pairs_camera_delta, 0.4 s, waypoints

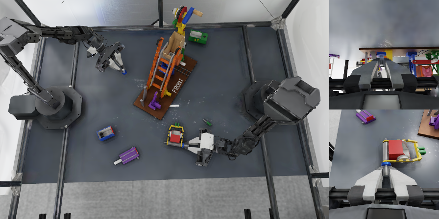R 96 156 945, -86 2 51, 16 -94 30, 9. L -190 -182 996, 60 61 53, 57 -78 25, 9. Camera 968, -1 -30 -95

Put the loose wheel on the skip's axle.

R: position x=+0 y=+0 z=+0 grip=-9 | L: position x=+20 y=-31 z=-117 rotation rx=+6.8 ry=+6.5 rz=+3.9 grip=-9
